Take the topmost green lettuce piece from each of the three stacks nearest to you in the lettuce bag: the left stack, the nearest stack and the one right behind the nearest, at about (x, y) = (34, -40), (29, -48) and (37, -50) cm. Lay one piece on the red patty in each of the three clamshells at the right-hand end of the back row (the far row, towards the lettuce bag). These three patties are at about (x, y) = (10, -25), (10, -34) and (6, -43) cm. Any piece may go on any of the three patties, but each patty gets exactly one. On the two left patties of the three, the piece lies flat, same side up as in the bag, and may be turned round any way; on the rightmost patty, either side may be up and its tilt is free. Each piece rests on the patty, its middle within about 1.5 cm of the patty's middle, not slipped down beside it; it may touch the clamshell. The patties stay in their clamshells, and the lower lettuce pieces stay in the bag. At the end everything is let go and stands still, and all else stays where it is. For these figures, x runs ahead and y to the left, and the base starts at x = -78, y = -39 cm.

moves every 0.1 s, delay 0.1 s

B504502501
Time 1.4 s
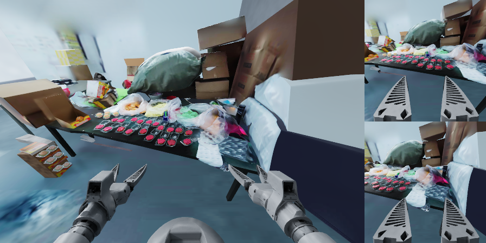C533 R569611326503536593600500496119e547559167 L438611329501535594600501498119e436557165 E500533

B508505499
B513507498
B516510498
B518511498
B519512498
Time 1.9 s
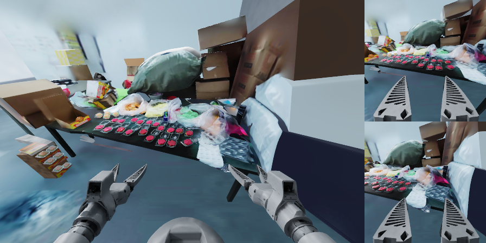C533 R569611327503536593600500496119e546559167 L438611329501535594600501498119e436557166 E500533

B519512498
B519512498
B519512498
B518511498
B518511498
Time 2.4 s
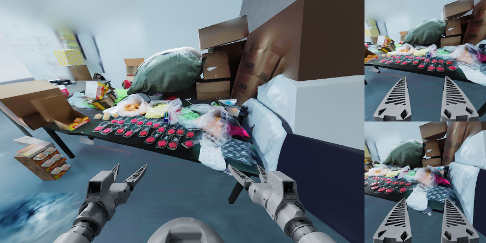C532 R567611328503536593600500497119e546559168 L435611329500535594600501499119e435557165 E500533

B518511498
B518512497
B519512497
B519512497
B519512497
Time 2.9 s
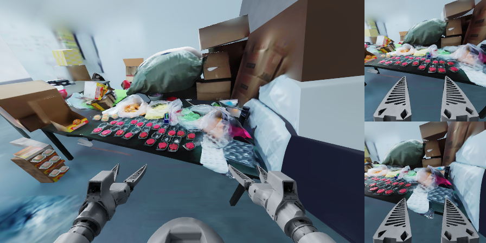C533 R572612326503536593600500497119e551560166 L441612328500535594600501499119e440558164 E500533

B519512498
B519512498
B519512498
B519512497
B519512497
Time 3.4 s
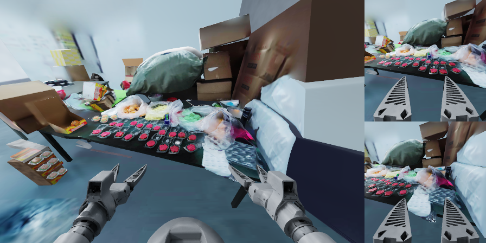C533 R574614322502536593600500498119e553562162 L442614323500535594600501500119e443561159 E500533

B518512497
B518512498
B518511498
B518511498
B519511498
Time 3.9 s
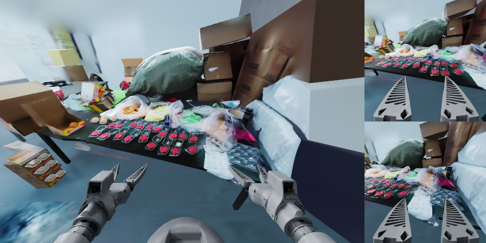C533 R573613326504536593600500496119e550561166 L441613329501535594600501498119e439560165 E500533

B519512497
B519512497
B519512497
B519512498
B519512498
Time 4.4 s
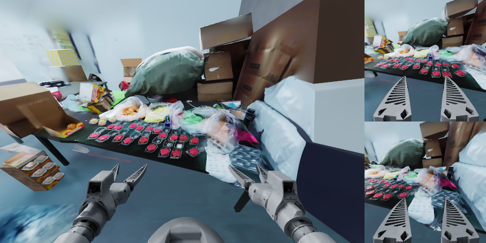C532 R570613327503536593600500497119e549561168 L438613329500535594600501499119e438559165 E500533

B519512498
B518512497
B518512497
B518512497
B518512498
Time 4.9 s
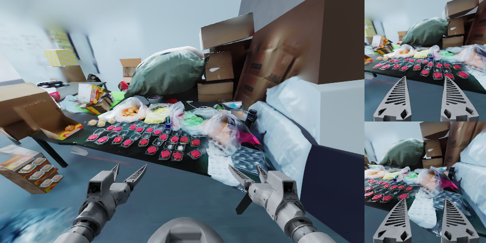C533 R572613328503536593600500497119e550560168 L440612329500535594600501499119e440559166 E500533

B519512498
B519511498
B519511497
B519511497
B519512497
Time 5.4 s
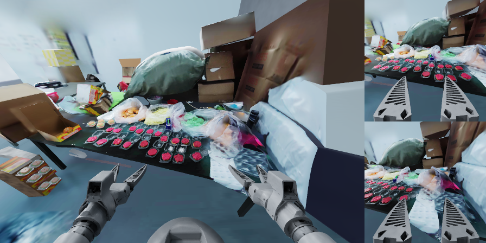C533 R574612327503536593600500497119e553560167 L443612328500535594600501499119e442558165 E500533

B519512498
B518512498
B518512498
B518512497
B518512497
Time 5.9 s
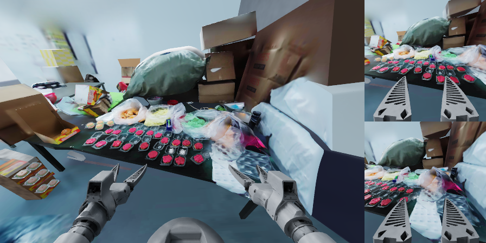C532 R568611328504536593600500496119e545559168 L437611330501535594600501498119e435557167 E500533

B519512497
B519512498
B519512498
B519512498
B519512498
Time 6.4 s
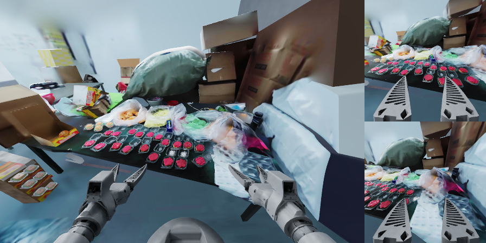C533 R571611327502536593600500497119e551559167 L440611328500535594600501500119e440558164 E500533

B519512497
B519512497
B518512497
B518511498
B518511498
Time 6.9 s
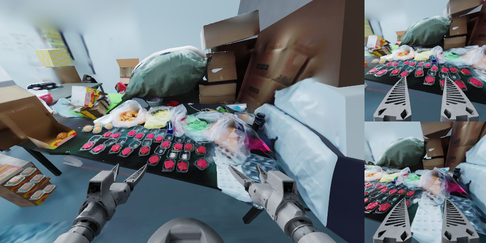C533 R568616327503536593600500496119e545564167 L436616330501535594600501499119e435562166 E500533

B518511498
B519512497
B519512497
B519512497
B519512498
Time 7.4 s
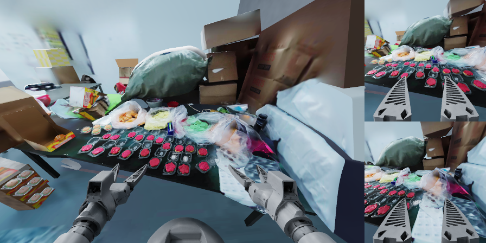C532 R572609322503536593600500497119e550557162 L440609324500535594600501499119e439555160 E500533

B519512498
B518512498
B518512497
B518512497
B518512498
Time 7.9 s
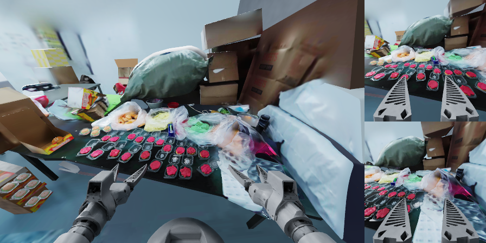C533 R572613325503536593600500497119e550560165 L440612326500535594600501499119e440559162 E500533

B519512498
B519512498
B519512497
B519512497
B519512497
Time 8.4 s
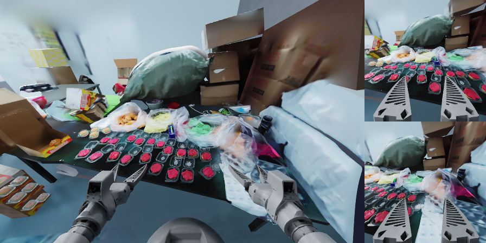C532 R571611323503536593600500497119e549558163 L439611325500535594600501499119e439557161 E500533

B518511498
B518511498
B518511498
B518512498
B519512497
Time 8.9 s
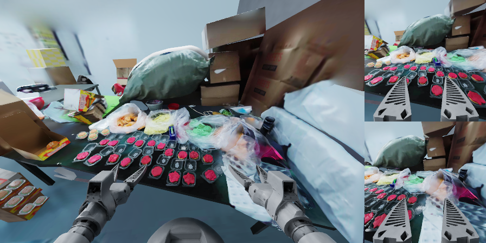C532 R572609329503536593600500496119e549557169 L441609331501535594600501498119e439556168 E500533

B519512497
B519512497
B519512498
B519512498
B518512498
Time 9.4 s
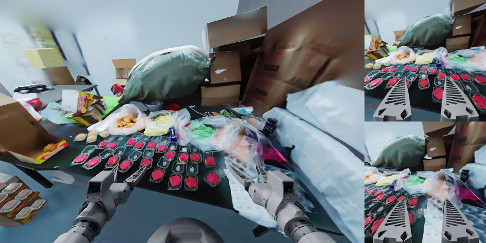C533 R573615328502536593600500498119e552563168 L442615329500535594600501500119e442561165 E500533

B518512497
B518512497
B518512497
B519512498
B519512498
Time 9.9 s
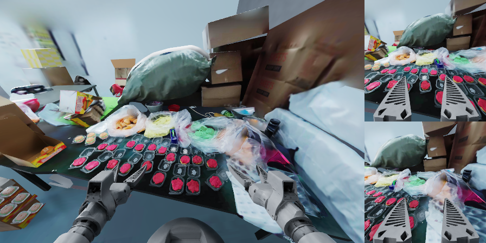C533 R571614328503536593600500497119e549562168 L439614330500535594600501499119e438560166 E500533

B519512497
B519512497
B519512498
B518512498
B518512497
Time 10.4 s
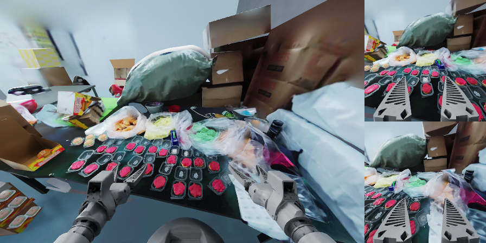C533 R570613325503536593600500497119e548561165 L438613326500535594600501499119e438559162 E500533

B518512497
B518511497
B519511498
B519511498
B519512498
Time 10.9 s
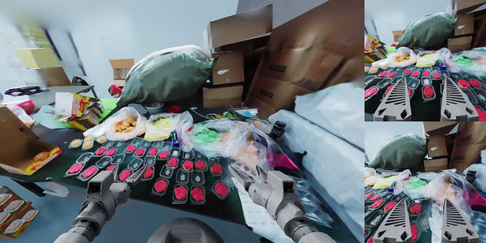C533 R572614326503536593600500497119e551561166 L441613328500535594600501499119e440560164 E500533

B519512498
B518512497
B518512497
B518512497
B518512498
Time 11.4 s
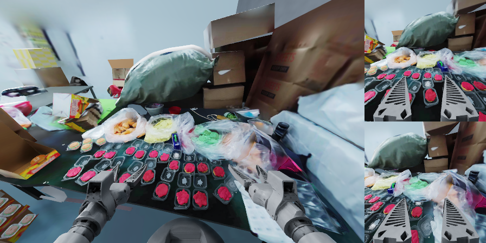C534 R572616326502536593600500498119e552564166 L441616326499535594600501500119e442563162 E500533

B519512498
B519512498
B519512497
B519512497
B519512497
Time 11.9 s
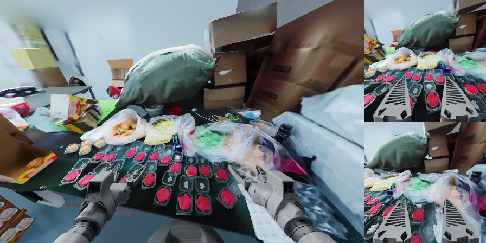C533 R571613327503536593600500497119e550561167 L440613329501535594600501499119e439559165 E500533

B518512498
B518512498
B518512498
B518512497
B519512497
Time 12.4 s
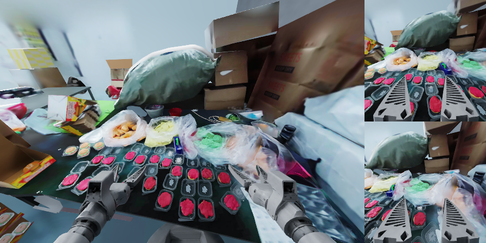C532 R572611324505536593600500495119e548559165 L441611328502535594600501497119e437557165 E500533

B519512497
B519512498
B519512498
B518512498
B518512497
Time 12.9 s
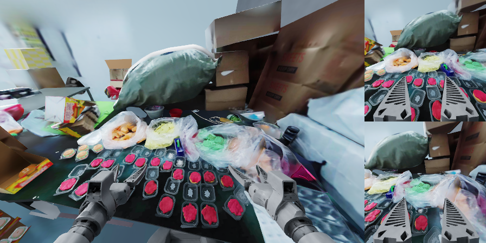C533 R573614325503536593600500497119e552562165 L442614327500535594600501499119e441560163 E500533

B518512497
B518511497
B519511498
B519512498
B519512498
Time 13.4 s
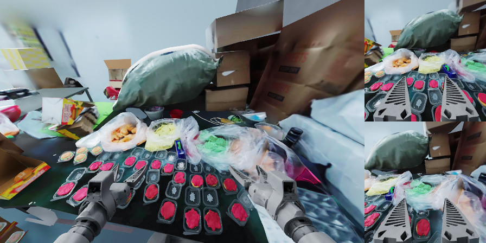C532 R572614328503536593600500497119e550562168 L441614330501535594600501499119e440560166 E500533

B519512497
B514510498
B510507499
B505504499
hold
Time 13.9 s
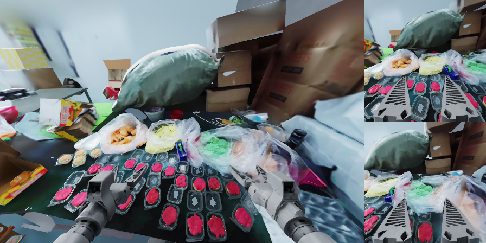C532 R575610329503536593600500497119e553559170 L444610332501535594600501499119e442557168 E500533

hold
hold
R496501511497496499486
R492502522495493499486
R485498541492488499494
R481497553490484498500
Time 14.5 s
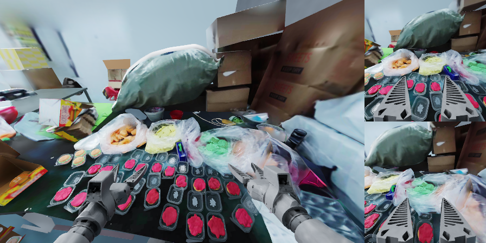C532 R574613334498542591600499503104e559569177 L444610331501535594600501499119e442557167 E500533

R478494563488481497500e567611645
R478492569488479496500e595578662
R484493569487480495500e634524666
R494496567485479492500e640479655
R505498551479488490500e622457650
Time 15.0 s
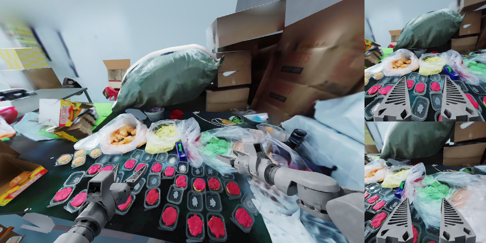C532 R561616354476555580596504527104e585600218 L444610331501535594600501499119e442557167 E500533

R519495540475498488500e616429640
R526495529471505487500e611402629
R538496522467511485500e610368622
R554500516463518482500e601341618
R577505513460525479500e584323609
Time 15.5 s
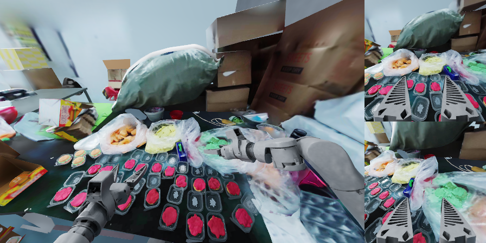C532 R544617362464568564591508541104e612589252 L444610331501535594600501499119e442557167 E500533

R607507516459534475500e561312597
R627508516457541474500e539312587
R643507516455548472500e522305580
R654505518453553471500e507311577
R658501519455554470500e496321570
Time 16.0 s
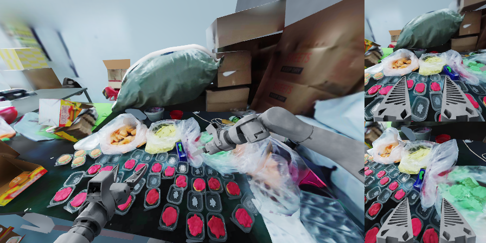C532 R531623360469586540588510546104e622560285 L444610331501535594600501499119e442557167 E500533

R659496521457554469500e485333564
R654489524464551470500e482348552
R649481530472547470500e481363540
R641474536481542472500e485386526
R623467540490535476500e489410515
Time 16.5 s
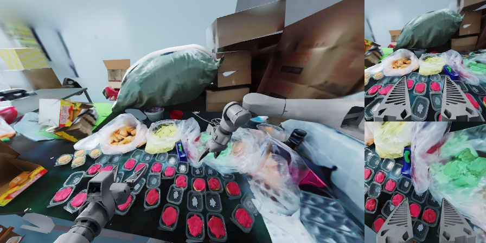C532 R545631356488598513597509524104e619537299 L444610331501535594600501499119e442557167 E500533

R586463540498524484500e493438506
R534468532504509494500e496470501
R504488510
hold
hold
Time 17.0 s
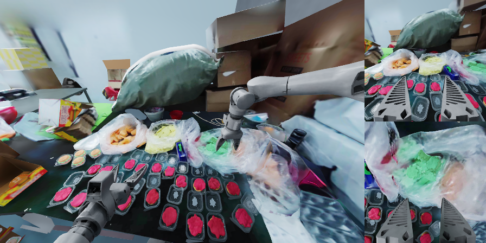C532 R571622366508599508600492499104e617517303 L444610331501535594600501499119e442557167 E500533

hold
R503506507500503499474
R505513515500505498474
R508522525500508496489
R509528530500509496500e472503524
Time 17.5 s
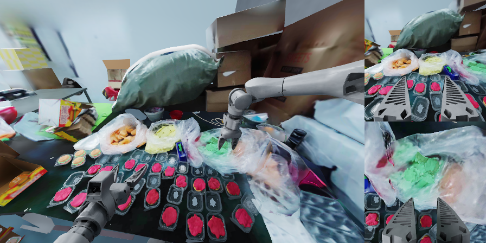C532 R572625370511599508599490494076e614518305 L444610331501535594600501499119e442557167 E500533

R508527528500508496500e471503523
R507519529501507496500
R504516519500505497500
R503513511499504498500
R499507504
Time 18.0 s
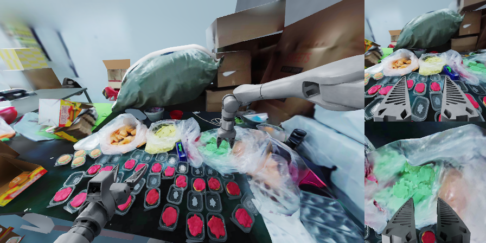C532 R577635383518598507597484482077e603522314 L444610331501535594600501499119e442557167 E500533

R499503501
R499501499e499496500
Re499496500
R498499501
R498499501
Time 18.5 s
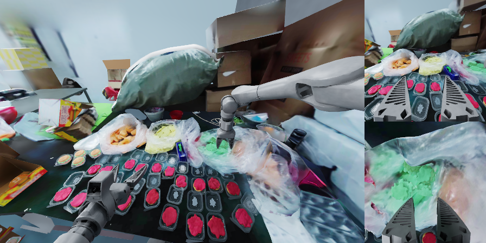C532 R577636383518598506597483481077e601522315 L444610331501535594600501499119e442557167 E500533

hold
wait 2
R502509500
R503517501
R506523501
R507524501
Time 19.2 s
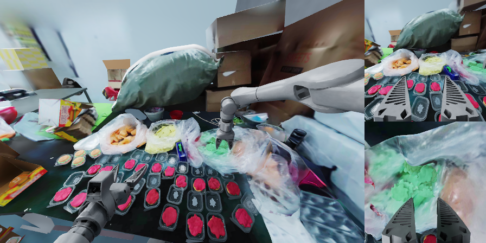C532 R576640384517598506597484481077e601524315 L444610331501535594600501499119e442557167 E500533

R506518500
R504513499
R503509500
R504508500
R504505501
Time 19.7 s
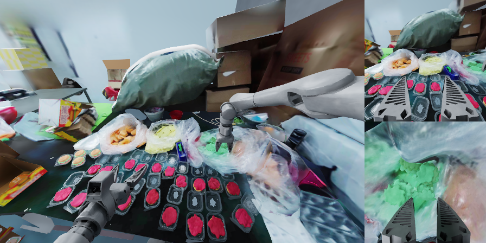C532 R577646384517598506597484481077e600528316 L444610331501535594600501499119e442557167 E500533

R503503501
R503501500
R502501499
R502501500
R503501500
R502501500
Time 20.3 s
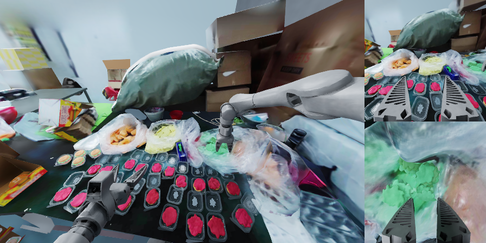C532 R578647384518598506597484481077e599529316 L444610331501535594600501499119e442557167 E500533

hold
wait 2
R501501500500500500495
R501501500500500500495
R500501500500500500493
R500500500500500500493
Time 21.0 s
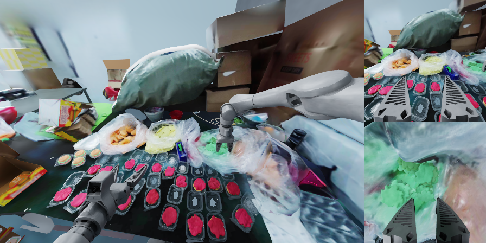C532 R578647384518598506597484481071e599529316 L444610331501535594600501499119e442557167 E500533

R500500500500500500493
R500500500500500500493
R500500500500500500493
R500500500500500500493
R500500500500500500493
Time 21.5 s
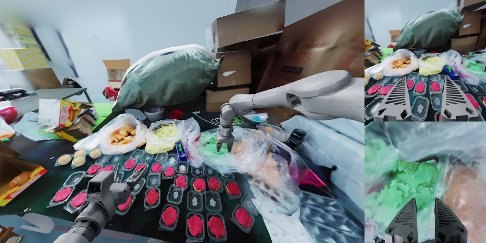C532 R578648384518598506597484481061e600529316 L444610331501535594600501499119e442557167 E500533

R500500500500500500495
R501497503502500500507
R502495507504500499500
R502492510506500499500
R501490511507500499500
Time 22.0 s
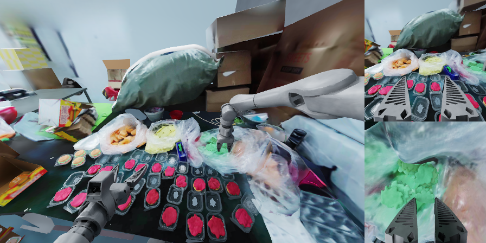C532 R579647385519598509597483481059e601528315 L444610331501535594600501499119e442557167 E500533

R501484508505500500500
R501478506
R501474505
R498472502
R497477501
